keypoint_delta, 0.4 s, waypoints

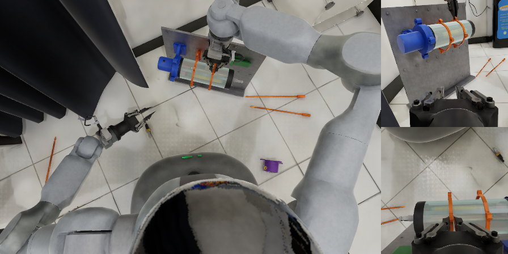R 88 895 385, -1 100 -10, -97 1 25, 9. L -164 1025 265, 76 28 59, 58 11 -80, 23. Camera 1268, 0 98 18, 100 0 0

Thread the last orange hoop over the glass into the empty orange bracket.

R501501499515501496484501504 L500500500502500497497499504
